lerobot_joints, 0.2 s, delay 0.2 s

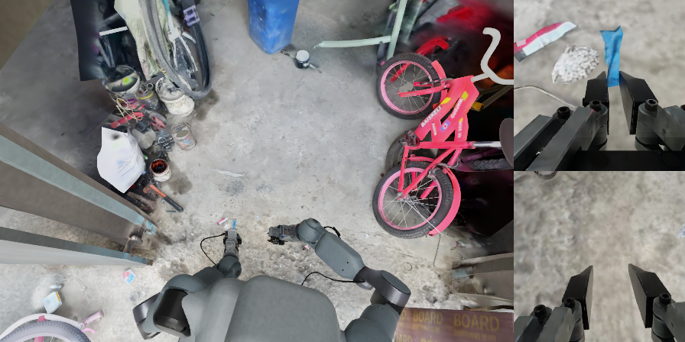R joints -30 62 -48 79 3 -17 -43, 309 53 87, -11 53 -84, 98 21 1, 32. L joints 82 -65 6 -83 -43 -4 -41, 309 241 12, 66 21 -73, 28 -96 -3, 11. Camera 101 54 1454, 36 10 -93, 27 -96 0
{"right_j1.pos": -29.9, "right_j2.pos": 62.2, "right_j3.pos": -48.2, "right_j4.pos": 78.9, "right_j5.pos": 2.9, "right_j6.pos": -17.2, "right_j7.pos": -42.9, "right_grip.pos": 31, "left_j1.pos": 81.6, "left_j2.pos": -65.2, "left_j3.pos": 6.4, "left_j4.pos": -82.8, "left_j5.pos": -43.2, "left_j6.pos": -3.7, "left_j7.pos": -40.7, "left_grip.pos": 11}

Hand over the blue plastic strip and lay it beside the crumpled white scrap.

{"right_j1.pos": -30.5, "right_j2.pos": 59.8, "right_j3.pos": -47.4, "right_j4.pos": 80.1, "right_j5.pos": 3.8, "right_j6.pos": -17.0, "right_j7.pos": -42.1, "right_grip.pos": 32, "left_j1.pos": 81.6, "left_j2.pos": -65.3, "left_j3.pos": 6.4, "left_j4.pos": -82.7, "left_j5.pos": -43.0, "left_j6.pos": -4.0, "left_j7.pos": -40.7, "left_grip.pos": 22}
